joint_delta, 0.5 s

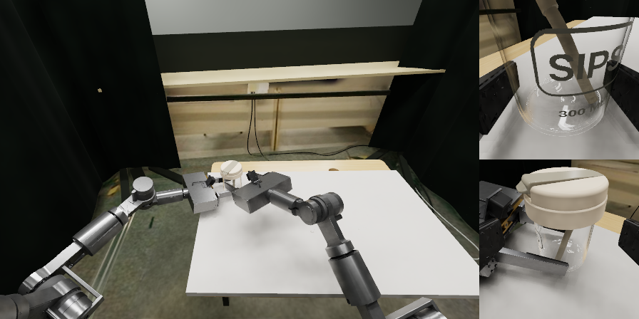R joints 132 -97 -109 -80 23 52 -13, 659 5 89, 78 53 -34, 57 -82 1, 94. L joints -124 -89 123 -62 -92 39 77, 707 35 23, 41 -90 -17, -91 -41 -1, 71. Torso joints 26. Base. Camera 52 0 621, 81 0 -59, -1 -100 -2

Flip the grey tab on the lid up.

R524498500555511472491501 L500499498509497505507493 B500500500
